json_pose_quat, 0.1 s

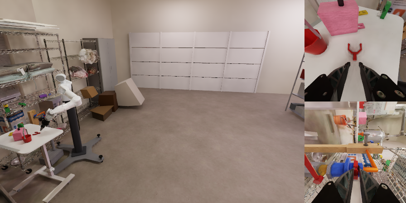R 324 -116 -42, 75 66 0, 0 0 100, 12. L 255 507 34, 59 -10 -80, -18 -98 -1, 29. Camera -412 2536 1026, -32 -88 -35, -94 35 0
{"right": {"position": [0.324, -0.116, -0.042], "rotation": [0.289, 0.293, 0.643, 0.646], "gripper": 0.012}, "left": {"position": [0.255, 0.507, 0.034], "rotation": [0.022, 0.945, -0.089, 0.313], "gripper": 0.029}}

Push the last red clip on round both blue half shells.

{"right": {"gripper": 0.000}, "left": {"position": [0.256, 0.508, 0.035], "rotation": [0.021, 0.945, -0.090, 0.314]}}
